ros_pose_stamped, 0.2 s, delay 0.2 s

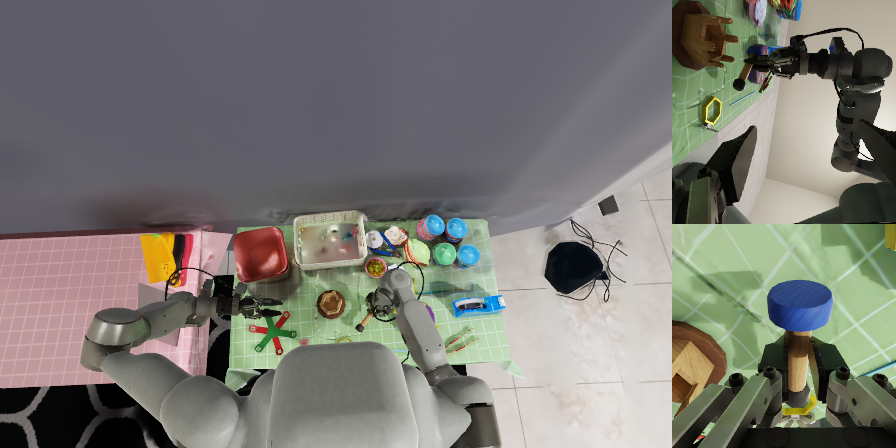R 279 -117 45, -16 19 -97, -68 -73 -3, 18. L 284 178 213, -6 -98 -17, 23 -18 96, 74. Camera 69 -4 1486, 36 0 -93, -4 -100 -1
right_pose: {position: {x: 0.2793, y: -0.1174, z: 0.0455}, orientation: {x: -0.925, y: 0.359, z: 0.111, w: 0.061}}
right_gripper: {position: 0.0176}
left_pose: {position: {x: 0.2838, y: 0.1777, z: 0.2133}, orientation: {x: 0.761, y: 0.069, z: -0.100, w: 0.638}}
left_gripper: {position: 0.0738}

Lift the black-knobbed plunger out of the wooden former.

right_pose: {position: {x: 0.2812, y: -0.1200, z: 0.0315}, orientation: {x: -0.915, y: 0.376, z: 0.132, w: 0.054}}
right_gripper: {position: 0.0000}
left_pose: {position: {x: 0.2845, y: 0.1782, z: 0.2139}, orientation: {x: 0.760, y: 0.071, z: -0.097, w: 0.639}}
left_gripper: {position: 0.0737}
